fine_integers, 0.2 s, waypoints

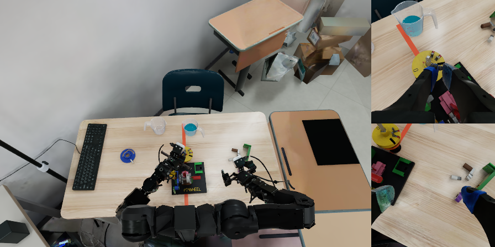R 262 -224 202, 68 31 -67, 42 -91 0, 91. L 349 2 186, 66 -46 -60, -55 -83 3, 6. Camera -87 -10 1242, 50 0 -87, -3 -100 -2
26196,-22403,20156,-26571,-5805,-11905,9082,34860,228,18641,24720,-7271,12295,599

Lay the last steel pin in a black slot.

26207,-22404,20161,-26571,-5799,-11904,9139,36184,-1441,16519,25893,-6358,11291,0
